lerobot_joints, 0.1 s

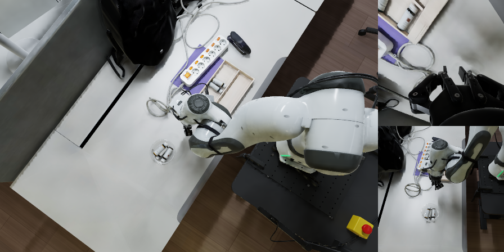R joints 48 14 -22 -144 26 164 -37, 454 194 124, 11 8 -99, -63 78 0, 36. Camera 329 346 1231, 9 -14 -99, -83 -56 0
{"j1.pos": 47.9, "j2.pos": 14.1, "j3.pos": -21.6, "j4.pos": -144.0, "j5.pos": 26.5, "j6.pos": 164.4, "j7.pos": -36.9, "grip.pos": 41}

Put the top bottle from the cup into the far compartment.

{"j1.pos": 57.9, "j2.pos": 23.6, "j3.pos": -24.2, "j4.pos": -133.0, "j5.pos": 10.8, "j6.pos": 162.7, "j7.pos": -33.5, "grip.pos": 40}
